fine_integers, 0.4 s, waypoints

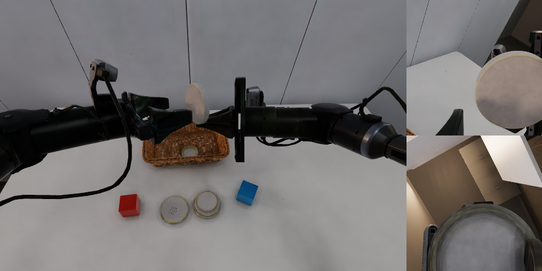R 310 0 365, 17 98 -12, -48 -3 -88, 2. L 300 58 410, 40 -90 -19, -78 -45 43, 98. Camera 5 16 688, 64 -3 -77, -5 -100 0
31030,39,36459,-16056,5510,2409,171,30041,5774,41015,17919,-6485,10869,9815

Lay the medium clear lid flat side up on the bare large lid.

31053,20,36452,-16074,5510,2411,0,31975,2238,40097,17791,-6533,10921,9858
